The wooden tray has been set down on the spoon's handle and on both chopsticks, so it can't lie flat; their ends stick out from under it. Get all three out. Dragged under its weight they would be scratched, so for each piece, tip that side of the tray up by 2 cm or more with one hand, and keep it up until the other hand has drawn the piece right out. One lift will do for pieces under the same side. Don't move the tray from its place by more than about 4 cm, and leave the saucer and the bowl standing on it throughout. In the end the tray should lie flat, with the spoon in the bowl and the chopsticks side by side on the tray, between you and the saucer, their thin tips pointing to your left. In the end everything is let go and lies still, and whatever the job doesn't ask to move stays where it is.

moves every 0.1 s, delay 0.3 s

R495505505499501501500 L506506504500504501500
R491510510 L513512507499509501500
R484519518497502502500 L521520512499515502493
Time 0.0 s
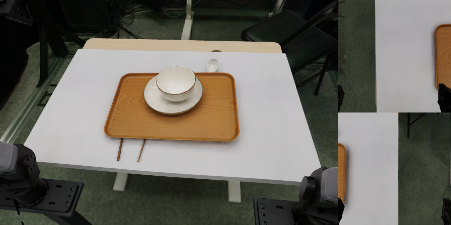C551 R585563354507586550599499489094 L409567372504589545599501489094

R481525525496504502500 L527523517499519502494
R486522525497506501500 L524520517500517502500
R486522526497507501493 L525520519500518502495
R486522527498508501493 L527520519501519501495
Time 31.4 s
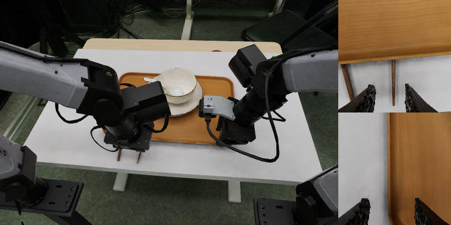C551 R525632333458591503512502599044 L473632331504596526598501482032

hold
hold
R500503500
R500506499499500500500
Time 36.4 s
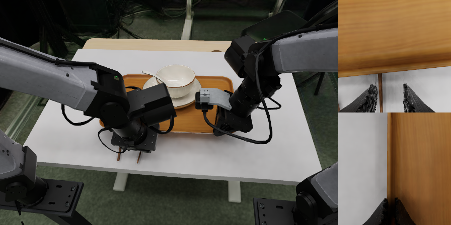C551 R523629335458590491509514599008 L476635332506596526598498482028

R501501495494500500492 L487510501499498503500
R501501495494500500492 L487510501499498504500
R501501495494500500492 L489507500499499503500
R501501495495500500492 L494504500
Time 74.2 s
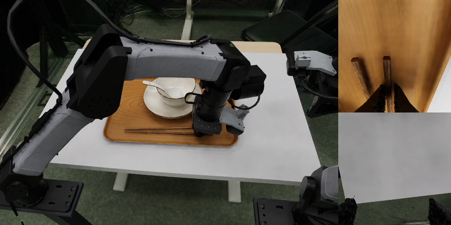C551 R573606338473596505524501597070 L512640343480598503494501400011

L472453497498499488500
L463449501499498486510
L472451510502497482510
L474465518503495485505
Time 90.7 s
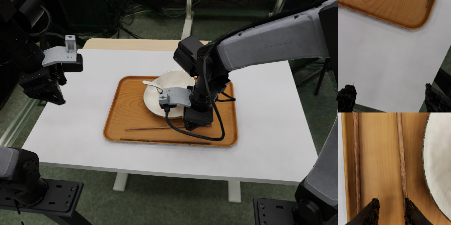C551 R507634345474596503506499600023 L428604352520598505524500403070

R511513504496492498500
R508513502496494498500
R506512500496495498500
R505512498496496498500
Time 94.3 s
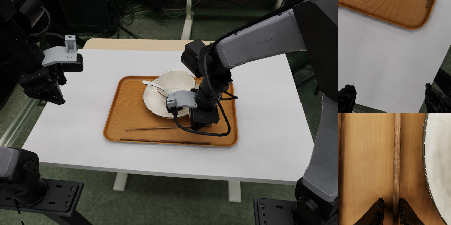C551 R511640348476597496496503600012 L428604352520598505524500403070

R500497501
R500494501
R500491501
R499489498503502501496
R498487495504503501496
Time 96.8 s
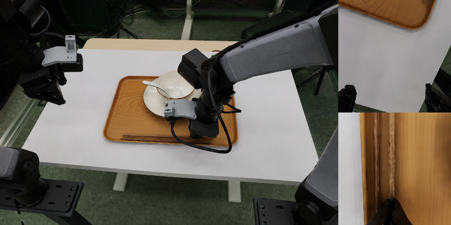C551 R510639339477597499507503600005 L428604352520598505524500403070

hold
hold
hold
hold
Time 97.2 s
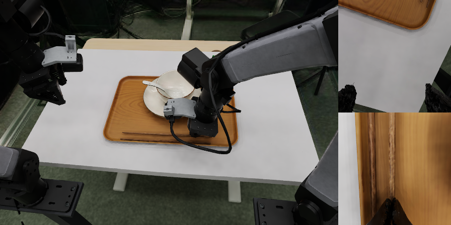C551 R509638340476597502508500600005 L428604352520598505524500403070

R500500500500500500514
R500500500500500500509
R500500500500500500506
hold
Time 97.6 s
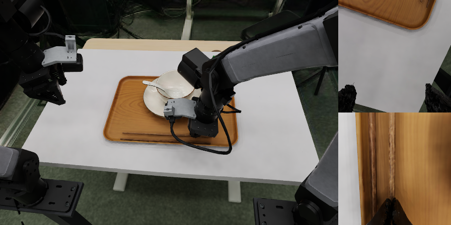C551 R510638340476597502508501600006 L428604352520598505524500403070

hold
hold
hold
hold
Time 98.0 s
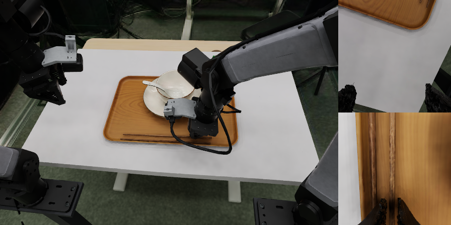C551 R510638340476597502508501600013 L428604352520598505524500403070

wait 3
R500488500
R500477499
R505458500
R509445501
R522451500499502499500
R537465496497502497500
R548479493495502496500
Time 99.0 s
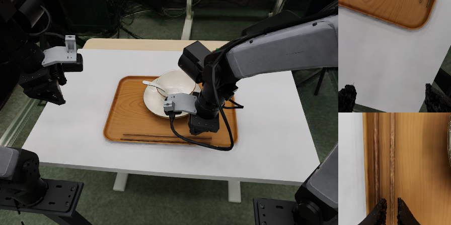C551 R509631340474596504508499600013 L428604352520598505524500403070

R537488493494500496500
R534489492495499497500
R536489491495498498500
R543485493496499499500
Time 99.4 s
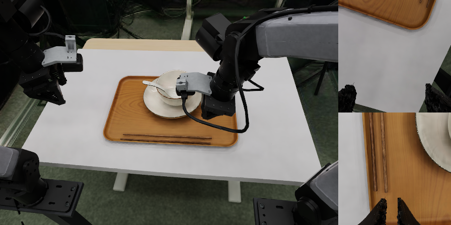C551 R518619342474596507514496599013 L428604352520598505524500403070

R532488492496498500500
R530490489495497501514
R532490488495497501514
R540487489495498502507
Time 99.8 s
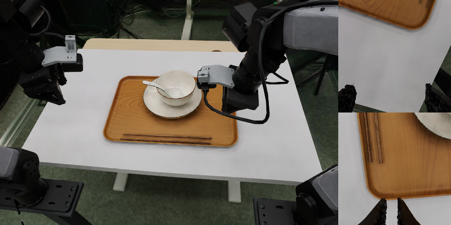C551 R530615343476597508518496598013 L428604352520598505524500403070

R529489490496497502500
R527489489496496502522
R529488490496496503522
R535485492497498503511
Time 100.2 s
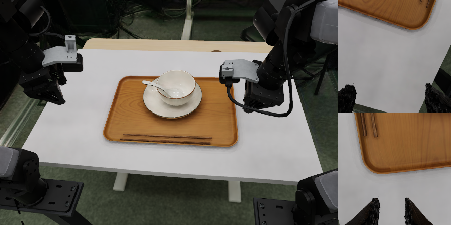C551 R542612342477597509521496598027 L428604352520598505524500403070

R527485493498497503500
R519486492498495503522
R516488492497495504522
R516488493497497504511
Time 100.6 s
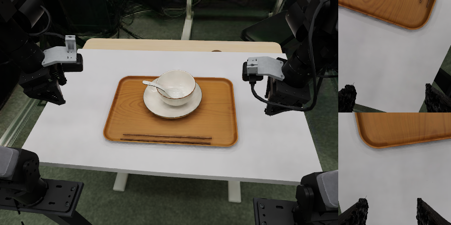C551 R554610341478597508524498597048 L428604352520598505524500403070

R513489494498497504500
R509491494497496504500
R507492494497496504500
R505493495497497504500
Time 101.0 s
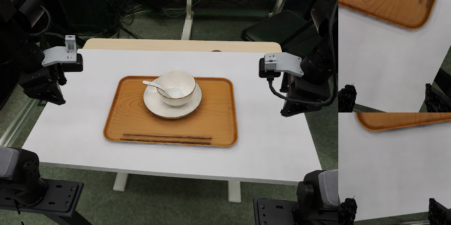C551 R561608341479597508524497597070 L428604352520598505524500403070

R504494495497497505500
R504494496496498505500
R505494496496498505500
R502495497496498505500
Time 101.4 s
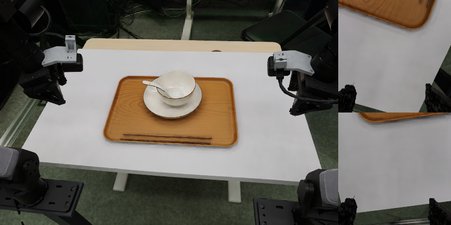C551 R565606340479597509523496597070 L428604352520598505524500403070

R499497496496498505500
R496498496496498505500
R496498496496498505500
R496498496496499505500
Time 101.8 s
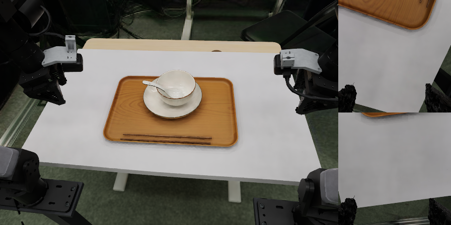C551 R567605340479597509523496597070 L428604352520598505524500403070

R496498496496499505500
R496498497496499504500
R497498498497499503500
R498499499
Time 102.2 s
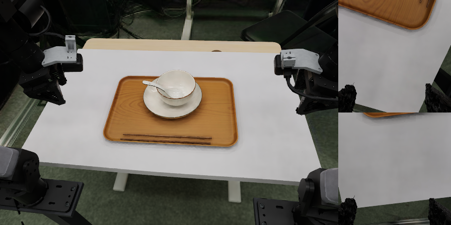C551 R567605340477597508522497597070 L428604352520598505524500403070

hold
hold
hold
hold
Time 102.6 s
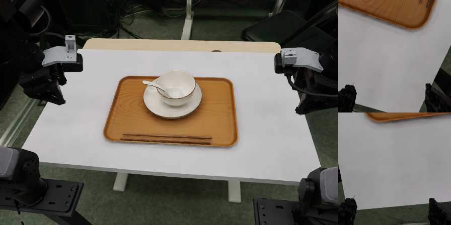C551 R566605339474597505521500598070 L428604352520598505524500403070

hold
hold
hold
hold
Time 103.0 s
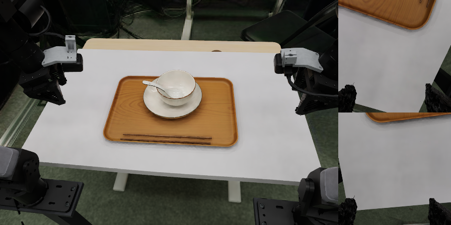C551 R566605339474596505521501598070 L428604352520598505524500403070

hold
hold
hold
hold
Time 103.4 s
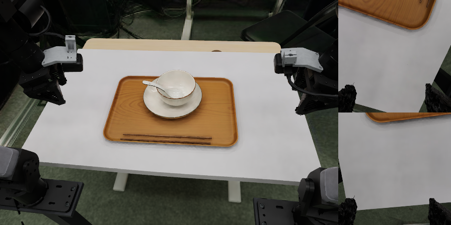C551 R566605339474596505521501598070 L428604352520598505524500403070

hold
hold
hold
hold
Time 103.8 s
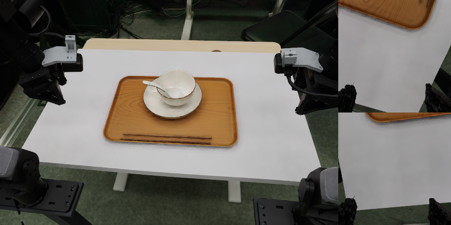C551 R566605339474596505521501598070 L428604352520598505524500403070

done
